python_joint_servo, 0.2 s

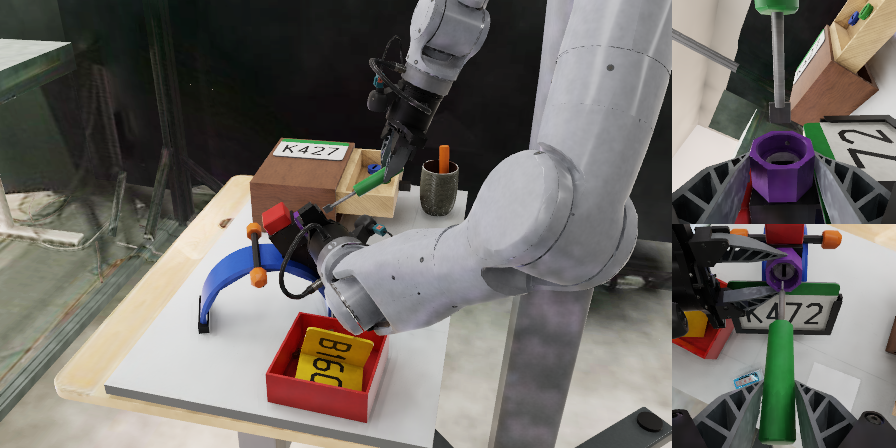R joints -30 -43 -10 -133 118 18 -74, 268 -48 252, 32 14 -94, 39 -92 0, 20. L joints 78 -54 -28 -72 38 -28 26, 383 9 176, 55 -83 -10, -44 -19 -87, 42. Camera 131 865 680, 20 -85 -49, -97 -23 0
right.servo_j([-0.520, -0.743, -0.170, -2.326, 2.067, 0.308, -1.288])
right.gripper.move(0.020)
left.servo_j([1.359, -0.934, -0.497, -1.258, 0.667, -0.489, 0.448])
left.gripper.move(0.042)

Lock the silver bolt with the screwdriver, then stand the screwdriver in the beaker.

right.servo_j([-0.517, -0.750, -0.170, -2.312, 2.071, 0.310, -1.280])
right.gripper.move(0.000)
left.gripper.move(0.000)
